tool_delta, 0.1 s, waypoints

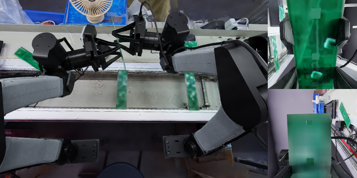R -45 374 302, -100 -1 9, -1 100 1, 43. L -45 375 252, 96 0 27, 1 -100 -2, 44. Camera 682, 3 95 31, 100 -3 0

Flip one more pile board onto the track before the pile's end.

R500499500500500500490 L499500500500499498518
